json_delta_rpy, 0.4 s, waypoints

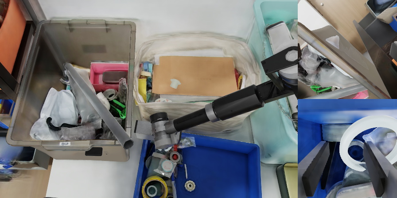R 407 -53 72, 13 -1 -99, -8 -100 0, 31. L 357 436 380, -2 1 -100, 65 76 -1, 82. Camera 86 -47 998, 47 4 -88, 8 -100 0

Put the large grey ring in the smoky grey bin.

{"right": {"position": {"x": 0.2, "y": -0.9, "z": -17.3}, "rotation": {"roll": -0.5, "pitch": -0.1, "yaw": 0.3}, "grip": 0.29}}
